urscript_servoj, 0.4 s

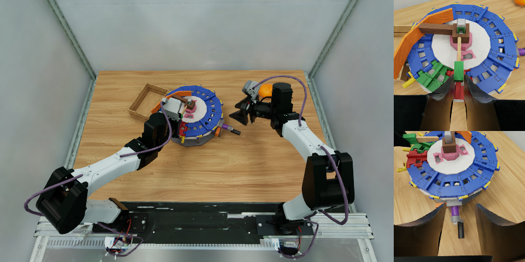R joints 6 88 59 0 -53 -24, 387 -128 186, 42 85 -31, 90 -45 0, 47. L joints -37 76 43 14 -15 -4, 353 93 172, 88 -35 -33, -37 -93 -1, 14. Camera -142 -3 941, 50 2 -86, 2 -100 -2
servoj([0.1058, 1.5310, 1.0297, 0.0035, -0.9259, -0.4186]) # right
rq_move(120) # right
servoj([-0.6532, 1.3220, 0.7436, 0.2498, -0.2532, -0.0642]) # left
rq_move(215) # left

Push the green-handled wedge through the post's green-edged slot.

rq_move(118) # right
servoj([-0.6586, 1.3480, 0.7616, 0.2543, -0.2524, -0.0644]) # left
rq_move(255) # left
